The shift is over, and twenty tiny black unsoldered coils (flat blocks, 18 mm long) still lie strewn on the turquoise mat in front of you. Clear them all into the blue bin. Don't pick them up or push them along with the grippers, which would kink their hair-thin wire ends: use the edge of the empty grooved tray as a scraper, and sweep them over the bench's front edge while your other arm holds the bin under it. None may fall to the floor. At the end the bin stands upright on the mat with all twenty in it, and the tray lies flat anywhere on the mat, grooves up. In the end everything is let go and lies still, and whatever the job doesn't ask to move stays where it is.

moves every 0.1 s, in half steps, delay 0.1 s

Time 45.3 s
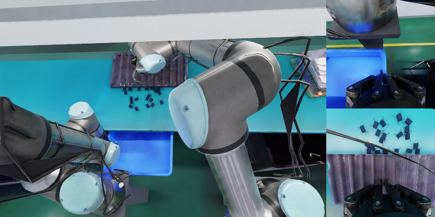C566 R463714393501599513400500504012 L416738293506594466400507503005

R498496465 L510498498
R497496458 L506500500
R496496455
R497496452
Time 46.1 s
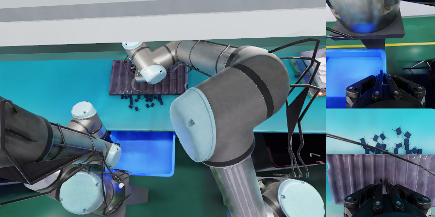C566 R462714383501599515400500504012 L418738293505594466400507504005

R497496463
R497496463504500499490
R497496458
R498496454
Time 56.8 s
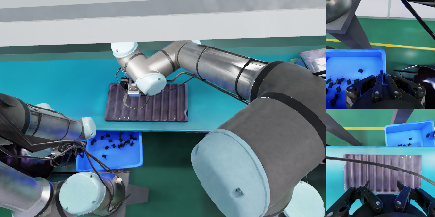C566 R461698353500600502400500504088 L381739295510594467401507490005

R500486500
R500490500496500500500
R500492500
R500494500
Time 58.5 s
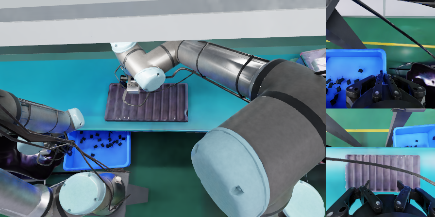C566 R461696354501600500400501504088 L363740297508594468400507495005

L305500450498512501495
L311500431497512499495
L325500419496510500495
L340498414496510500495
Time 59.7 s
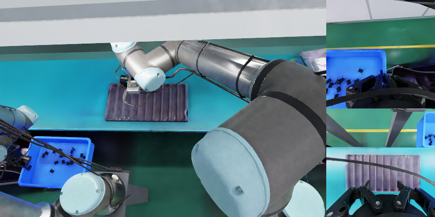C566 R461696354501600500400501504088 L318740281505594466400507504005

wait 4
L499484503
L494442507
L489382510
L489322510
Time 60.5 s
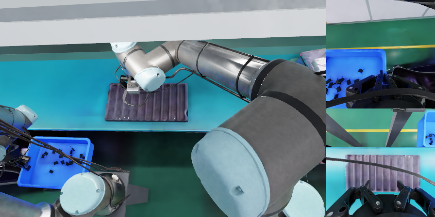C566 R461696354501600500400501504088 L318737281506594465400508504005

L495280504
L505272496
L510306492
L511364490
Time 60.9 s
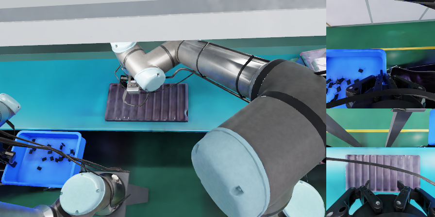C566 R461696354501600500400501504088 L317715282506594466400508504005

L508416493
L505454496
L502476499
L500488500
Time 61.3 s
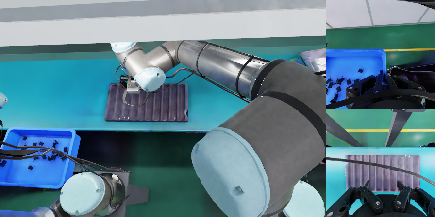C566 R461696354501600500400501504088 L318702281506594466400508504005

L500494500
hold
hold
hold
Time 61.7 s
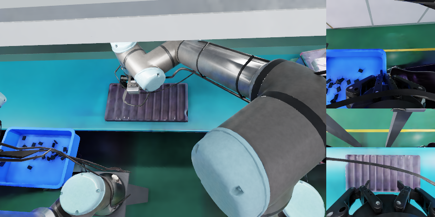C566 R461696354501600500400501504088 L318701281506594466400507504005

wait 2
L497502531
L491500614
L495502725
L499504711
L524508792
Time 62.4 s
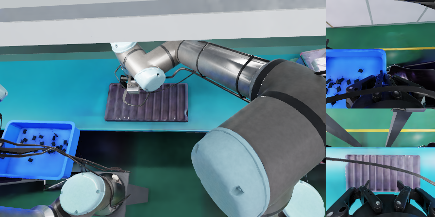C566 R461696354501600500400501504088 L317700292505594466400507504005

L525508725
L556514780
L550514712
L573518735
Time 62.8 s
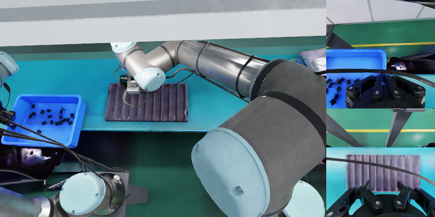C566 R461696354501600500400501504088 L320701323505594466400507504005

L574518703
L560514653
L543510599
L526506554
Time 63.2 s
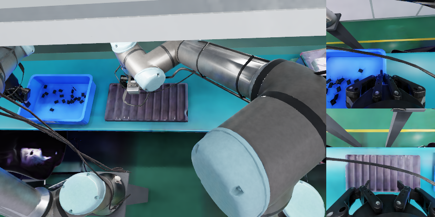C566 R461696354501600500400501504088 L327703347505594466400507504005

L513504525
L507504512
L504504505
hold
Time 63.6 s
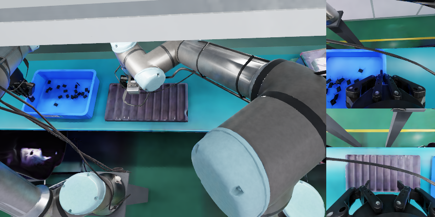C566 R461696354501600500400501504088 L330703352505594466400507504005

hold
L498500494
L498500494
L498500494
L498500494
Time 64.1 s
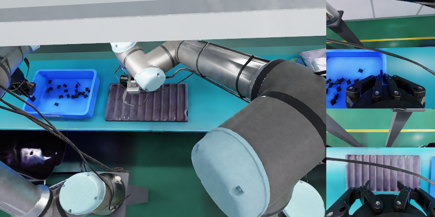C566 R461696354501600500400501504088 L330704353505594466400507504005

hold
hold
hold
hold
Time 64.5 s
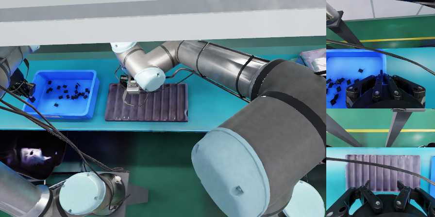C566 R461696354501600500400501504088 L330704352505594466400507504005

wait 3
L501506502
L501512502
L501518502
L501526502
L502526499
L502524499
L502518499498500501535
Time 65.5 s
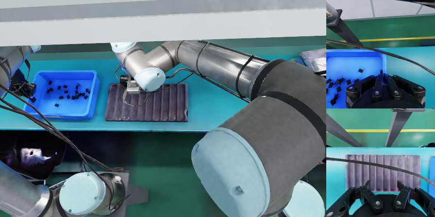C566 R461696354501600500400501504088 L330706352505594466400507504005

L502514499498500501535
L502510499498500501535
L501506497498500501535
L501506497499498498530
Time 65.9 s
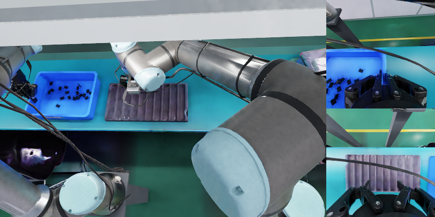C566 R461696354501600500400501504088 L330707352505594466400507504018

L499504498499498498514
hold
hold
hold
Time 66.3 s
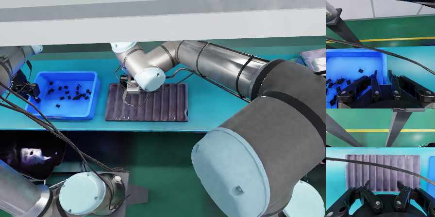C566 R461696354501600500400501504088 L330708352506594465400507504040

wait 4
L501492504
L500486506
L499476509
L499466513
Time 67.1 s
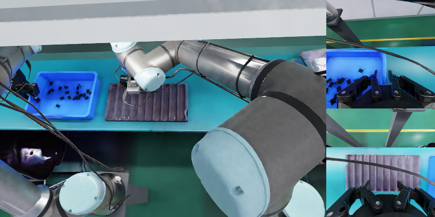C566 R461696354501600500400501504088 L330707352506594465400508503040

L499458515
L499458515
L500458517503500501540
L501458519504500500540
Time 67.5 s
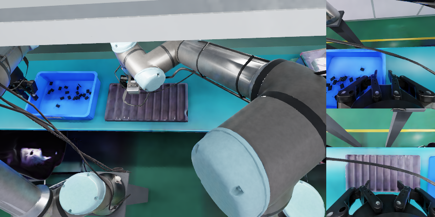C566 R461696354501600500400501504088 L329703354506594465400508503040

L501460521509500501540
L502462523511500500540
L503464525513500501540
L503466525515500501525
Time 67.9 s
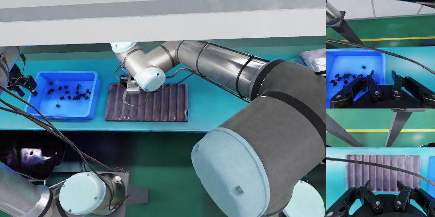C566 R461696354501600500400501504088 L329698356506594468400507503069

L503468525517500500511
L503468525517500500508
L504470522516500498505
L504470522516500498500
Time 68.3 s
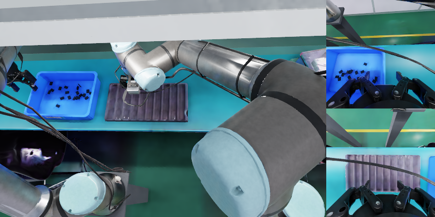C566 R461696354501600500400501504088 L330695359506596474400507504087

L503472520515500499500
L502474518513500500500
L503482514509500501500
L501488508506500500500
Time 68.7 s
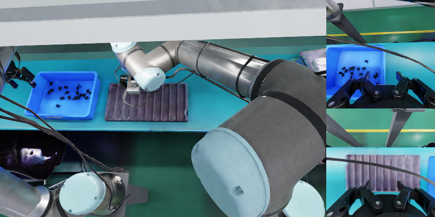C566 R461696354501600500400501504088 L330691362506598480400507504087

L501494504
L501496502
hold
hold
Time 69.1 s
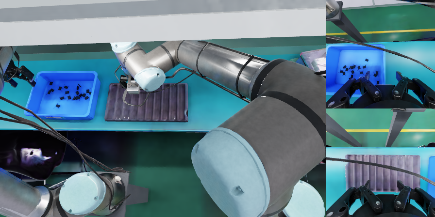C566 R461696354501600500400501504088 L330690363507598482400507504087

hold
hold
hold
hold
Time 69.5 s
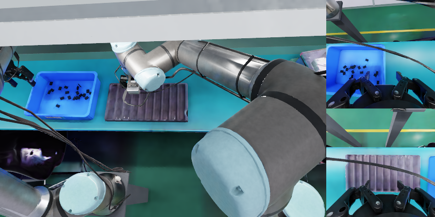C566 R461696354501600500400501504088 L330690363507598482400507504087

hold
hold
hold
hold
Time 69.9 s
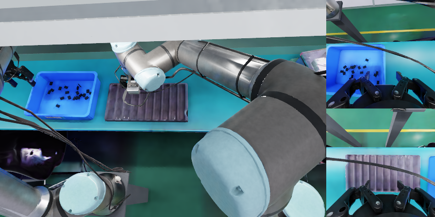C566 R461696354501600500400501504088 L330690363507598482400507504087

hold
hold
hold
hold
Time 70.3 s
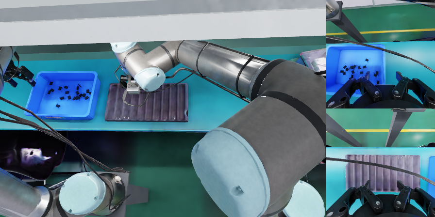C566 R461696354501600500400501504088 L330690363507598482400507504087

done
